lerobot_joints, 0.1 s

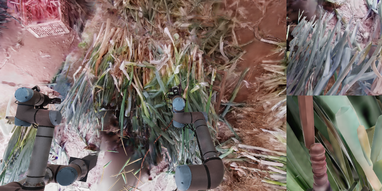R joints 102 -56 96 -147 -97 20, 678 -206 488, 33 -6 -94, 15 99 -1, 61. L joints 95 -93 99 -95 -90 -9, 453 626 720, -1 0 -100, -26 96 0, 88. Camera 405 5 1937, 16 3 -99, 17 -99 0
{"right_j1.pos": 101.7, "right_j2.pos": -56.3, "right_j3.pos": 95.8, "right_j4.pos": -147.1, "right_j5.pos": -97.0, "right_j6.pos": 20.1, "right_grip.pos": 70, "left_j1.pos": 95.3, "left_j2.pos": -92.7, "left_j3.pos": 98.5, "left_j4.pos": -94.8, "left_j5.pos": -90.0, "left_j6.pos": -9.4, "left_grip.pos": 100}

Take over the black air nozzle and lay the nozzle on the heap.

{"right_j1.pos": 101.7, "right_j2.pos": -55.4, "right_j3.pos": 96.2, "right_j4.pos": -148.2, "right_j5.pos": -97.1, "right_j6.pos": 20.1, "right_grip.pos": 30, "left_j1.pos": 95.7, "left_j2.pos": -93.0, "left_j3.pos": 98.7, "left_j4.pos": -94.8, "left_j5.pos": -89.6, "left_j6.pos": -8.6, "left_grip.pos": 100}
